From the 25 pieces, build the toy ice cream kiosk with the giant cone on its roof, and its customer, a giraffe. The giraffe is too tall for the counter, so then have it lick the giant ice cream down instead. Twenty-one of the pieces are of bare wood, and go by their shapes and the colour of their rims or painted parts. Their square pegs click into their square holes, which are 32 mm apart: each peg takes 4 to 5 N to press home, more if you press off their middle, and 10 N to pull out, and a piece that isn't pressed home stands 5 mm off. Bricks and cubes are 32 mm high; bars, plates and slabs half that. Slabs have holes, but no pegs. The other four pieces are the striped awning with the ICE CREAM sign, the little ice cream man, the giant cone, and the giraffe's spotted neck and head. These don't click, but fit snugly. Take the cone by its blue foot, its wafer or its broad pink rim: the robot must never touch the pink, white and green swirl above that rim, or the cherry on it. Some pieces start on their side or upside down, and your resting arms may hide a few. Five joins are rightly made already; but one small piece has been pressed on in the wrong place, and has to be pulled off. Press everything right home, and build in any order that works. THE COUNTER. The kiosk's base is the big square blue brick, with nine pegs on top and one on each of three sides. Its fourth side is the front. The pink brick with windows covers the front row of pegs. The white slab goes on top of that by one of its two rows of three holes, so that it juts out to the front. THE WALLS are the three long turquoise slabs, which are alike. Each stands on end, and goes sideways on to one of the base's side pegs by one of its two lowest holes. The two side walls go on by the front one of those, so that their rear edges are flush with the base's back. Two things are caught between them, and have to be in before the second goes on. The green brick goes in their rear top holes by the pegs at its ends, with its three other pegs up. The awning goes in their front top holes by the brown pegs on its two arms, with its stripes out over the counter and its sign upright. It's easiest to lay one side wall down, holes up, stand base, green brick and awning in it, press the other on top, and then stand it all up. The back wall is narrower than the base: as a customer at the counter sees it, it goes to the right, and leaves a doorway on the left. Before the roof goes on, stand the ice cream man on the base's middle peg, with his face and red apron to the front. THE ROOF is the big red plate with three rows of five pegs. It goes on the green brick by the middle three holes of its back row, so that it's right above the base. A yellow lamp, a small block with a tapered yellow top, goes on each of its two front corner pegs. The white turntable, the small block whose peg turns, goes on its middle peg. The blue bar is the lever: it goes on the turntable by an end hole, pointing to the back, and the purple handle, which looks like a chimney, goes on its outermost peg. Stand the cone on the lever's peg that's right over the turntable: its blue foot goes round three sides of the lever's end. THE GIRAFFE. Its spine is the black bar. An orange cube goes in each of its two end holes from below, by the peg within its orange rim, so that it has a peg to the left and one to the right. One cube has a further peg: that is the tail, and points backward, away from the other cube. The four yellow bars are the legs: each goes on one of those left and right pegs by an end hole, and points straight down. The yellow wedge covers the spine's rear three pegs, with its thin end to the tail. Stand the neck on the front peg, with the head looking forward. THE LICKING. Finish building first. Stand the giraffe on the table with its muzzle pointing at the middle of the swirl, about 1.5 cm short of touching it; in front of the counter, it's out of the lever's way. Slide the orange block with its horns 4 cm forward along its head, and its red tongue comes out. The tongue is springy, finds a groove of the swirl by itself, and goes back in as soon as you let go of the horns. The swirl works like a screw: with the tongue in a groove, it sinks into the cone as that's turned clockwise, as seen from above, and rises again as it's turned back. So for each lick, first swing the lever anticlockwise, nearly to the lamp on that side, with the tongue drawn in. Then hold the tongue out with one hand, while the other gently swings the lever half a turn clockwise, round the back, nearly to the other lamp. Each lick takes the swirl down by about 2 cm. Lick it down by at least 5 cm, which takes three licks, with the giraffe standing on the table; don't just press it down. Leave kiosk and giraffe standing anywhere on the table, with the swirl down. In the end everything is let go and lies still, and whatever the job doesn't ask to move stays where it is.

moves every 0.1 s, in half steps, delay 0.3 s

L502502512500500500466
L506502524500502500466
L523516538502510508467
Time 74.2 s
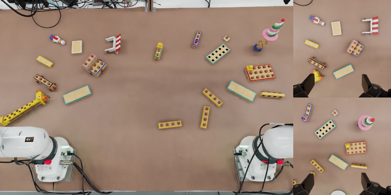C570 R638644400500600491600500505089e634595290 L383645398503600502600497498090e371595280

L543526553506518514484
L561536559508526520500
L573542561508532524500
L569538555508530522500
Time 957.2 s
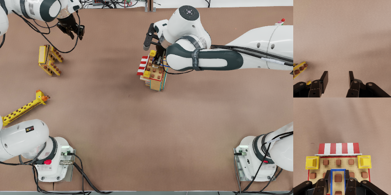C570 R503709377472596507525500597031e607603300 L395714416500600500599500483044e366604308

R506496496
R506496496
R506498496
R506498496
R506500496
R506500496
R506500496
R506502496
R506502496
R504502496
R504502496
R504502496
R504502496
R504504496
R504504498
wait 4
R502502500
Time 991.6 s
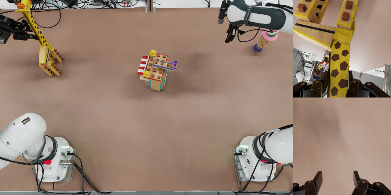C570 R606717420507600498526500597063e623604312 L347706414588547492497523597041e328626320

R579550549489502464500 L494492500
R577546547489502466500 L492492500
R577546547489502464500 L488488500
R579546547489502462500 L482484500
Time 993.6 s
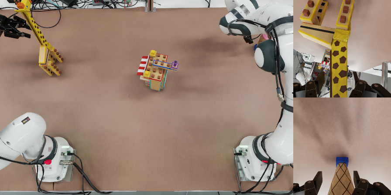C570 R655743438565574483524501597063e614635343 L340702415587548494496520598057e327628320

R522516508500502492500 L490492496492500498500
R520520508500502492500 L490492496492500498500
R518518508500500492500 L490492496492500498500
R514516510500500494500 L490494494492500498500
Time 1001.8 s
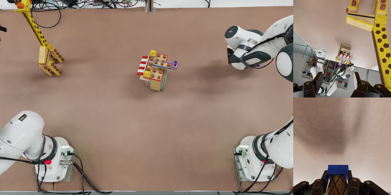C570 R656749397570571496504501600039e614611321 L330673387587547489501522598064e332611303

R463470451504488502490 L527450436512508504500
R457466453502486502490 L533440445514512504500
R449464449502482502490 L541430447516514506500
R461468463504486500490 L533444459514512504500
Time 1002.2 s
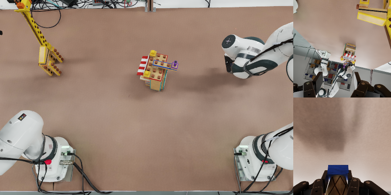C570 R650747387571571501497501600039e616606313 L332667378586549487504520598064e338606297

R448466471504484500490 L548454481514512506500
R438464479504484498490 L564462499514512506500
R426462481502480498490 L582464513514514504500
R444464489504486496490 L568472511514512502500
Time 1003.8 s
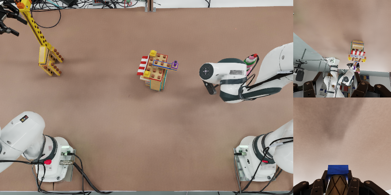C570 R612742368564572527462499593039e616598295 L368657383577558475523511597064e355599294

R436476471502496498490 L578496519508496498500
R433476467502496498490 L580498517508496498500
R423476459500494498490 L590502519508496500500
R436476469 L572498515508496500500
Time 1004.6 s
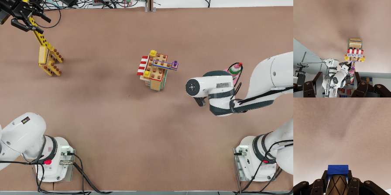C570 R593741355561571534452500588039e613598290 L389661388575561474527509596064e361598294

R435480461502496498490 L576504503508496498500
R431482457502494498490 L576506501508496498500
R421484447500494498490 L586510499508496500500
R437486459 L570506499508496500500
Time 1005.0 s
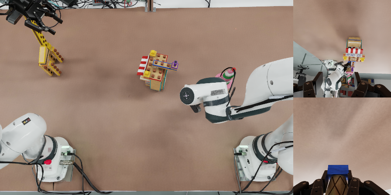C570 R585741349559572537447499585039e611598288 L401664389574562473529508596064e364598293

R433488455500496498490 L572508493508496500500
R431492453500494496490 L574510491508496500500
R421496443498492496490 L582516487508496500500
R435496455498494496490 L566510489506496500500
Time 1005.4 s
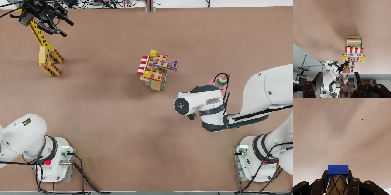C570 R576740342556572542442498581039e610598286 L412667389573563472531507595064e367597293

R431502453498494496490 L566514483506496500500
R425504453498492496490 L566518481508496500500
R415506445498490496490 L574524477508496500500
R431504455498494496490 L558516481508494498500
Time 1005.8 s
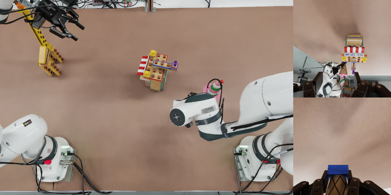C570 R568739334552572546436498577039e608599284 L422672386571564471533506594064e369597291

R423508461498492496490 L554522475508496500500
R412508469498492494490 L553528469510496500500
R398510470498488494490 L559536463512498500500
R416508479498492494490 L544524471512498498500
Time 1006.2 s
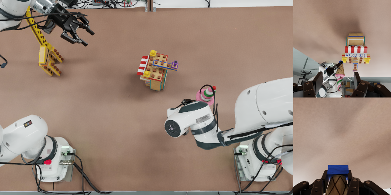C570 R560740328548572550430498571039e604600283 L431677382570565470534506594064e372597290

R412510487498492494490 L539530467512498498500
R406510494500490494490 L533536465512498498500
R392510500500486494490e430542527 L537546459514498500500
R410508503500490494490e440538525 L529534468512498498500
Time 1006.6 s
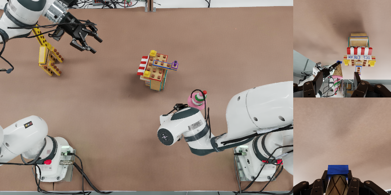C570 R549741323545572553425497567039e599602283 L439684377569566470535507593064e375596287

R408512503498490492490 L525540466512498500500
R402514508496490492490 L519544464514500498500
R392514512496488494490 L521556460514500498500
R412512511496490494490 L516540470514498498500
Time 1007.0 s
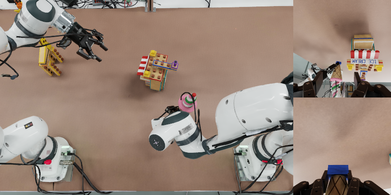C570 R538742322541572557421496562039e592606284 L444692371567567469536507593064e377596285

R410512511498490492490 L511544468512498498500
R404512510498488492490 L507548466514500500500
R392512510498486492490 L505558462514500500500
R412510507498490492490 L504542472514498500500
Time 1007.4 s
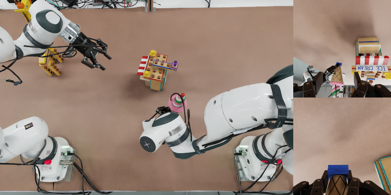C570 R526744323537572559418496557039e586610285 L446701364566568469538506592064e379596284

R410514509498490492490 L502546470512498498500
R404514510498488492490 L498550470512498498500
R392516512498486492490 L497560464512498498500
R414512511498490492490 L498544474510498498500
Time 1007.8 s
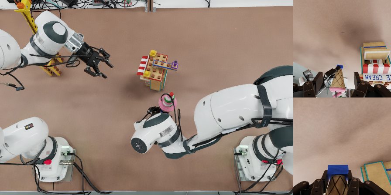C570 R515745324534572561414496552039e581615286 L447710358565569468540505592064e380596283

R414516511498490492490 L494538472510496496500
R416518513500490492490 L492530476510496496500
R422516513500490492490 L492524478510496496500
R428518513500492492490 L488516480510496496500
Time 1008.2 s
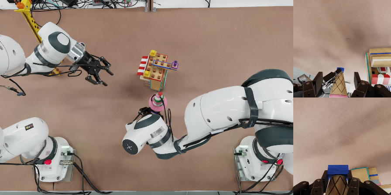C570 R503746324530572563411497546039e575620287 L445719352564570469540504591064e380596283

R436518513500494492490 L490506484510496496500
R444518513500494494490 L488498488510496498500
R456514513500496494490 L490494494510496498500
R464514513500498494490 L490490498512496498500
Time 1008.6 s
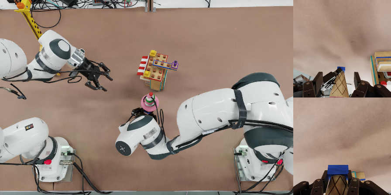C570 R494748325526572564409497541039e571625287 L444724347565569468540504591064e380596283

R470514514500500492490 L492488500512496498500
R470516514500500492490 L494486500510496498500
R474514514500500492490 L494486500510496496500
R480516514500500492490 L498484502510496496500
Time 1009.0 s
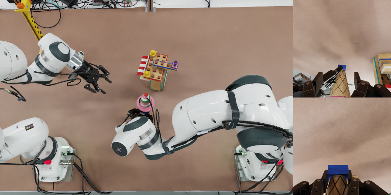C570 R490750325525572565408496539039e568628287 L443725345564570468540504591064e381596282

R484518514500500494490 L500484504510496496500
R488516514500500494490 L500482506510496496500
R488514512500500494490 L500482506510496496500
R486510512 L500482506510496496500
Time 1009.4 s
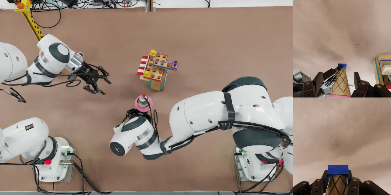C570 R488752325525572565408497539039e567630287 L442726345564570469540504591064e381596281

R486508510 L500482506510496496500
R484506510 L500482506510498496500
R486506512 L500482506510498496500
R486506512 L500484504508498496500
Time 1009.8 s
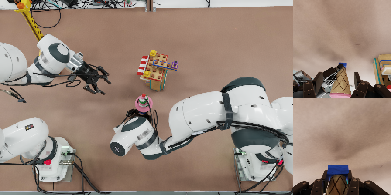C570 R488753325525572565408497539039e566631287 L442726345564570469540504592064e382596280

R486506512 L500486504506498496500
R486506512 L500486504506498496500
R486506512 L500486504506498496500
R486506512 L500486504506498496500
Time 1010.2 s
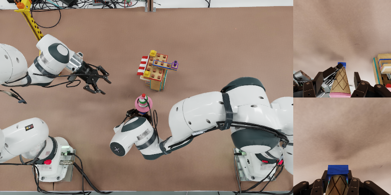C570 R488753325525572565408497539039e566631287 L442725345564571470540503592064e382596279

R486506512 L500486504506498496500
R488506510 L500486504506498498500
R490504506 L500486504506498498500
R494500502 L500486506506498498500
L500486506506498498500
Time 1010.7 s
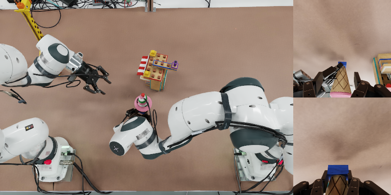C570 R487754326526571565408498539039e566632287 L442725345564570470540502592064e382596279

R502496498 L500486506506496498500
R504494496 L500486506506496498500
R504494498 L500486504506498498500
R504494498 L500486504506498498500
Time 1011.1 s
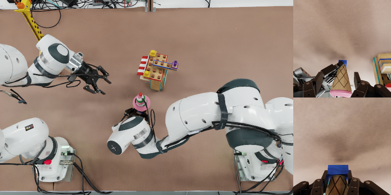C570 R486754327527571565408499539039e564634288 L442725345564571470540502592064e382596279

R506496498 L500486504504498498500
R506496498 L498486504504498496500
R506496498 L498486504504498496500
R506496498 L498486504504498496500
R506496498 L500486504504498496500
R506496498 L500486504504498498500
R506496498 L500488504
R506496496 L500490502
R506496496 L500490502
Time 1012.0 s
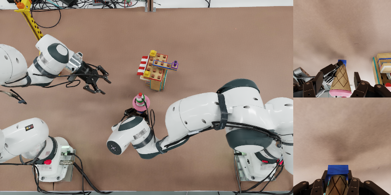C570 R486754327527571565408499539039e564634288 L442725345565570471540502592064e382596279

R506496496 L500490502
R506496496 L500490502
R506504498496502500490 L500490502
R504512498492502500490 L500492500
R502516500494502500490 L500496500
R500522502
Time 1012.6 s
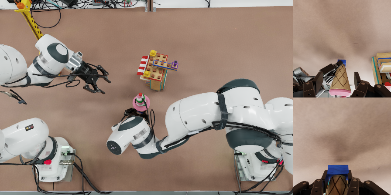C570 R486754327527571565408499539039e564634288 L442724345565570471539501592064e383596278

R498520504
R498522504
R496526502
R496528502
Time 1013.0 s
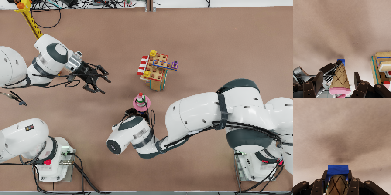C570 R487755326528572564408500540039e564634288 L442723345565571472539500592064e383596276

R496528502
R494528502
R492526502
R492524502
R490524502
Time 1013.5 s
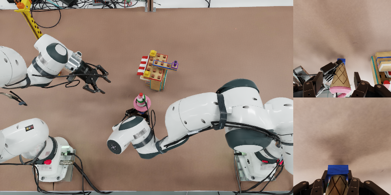C570 R487756326529571564408501540039e564635288 L442723345565571472539500592064e383596276

R490524502
R490524502
R490522504
R490522504
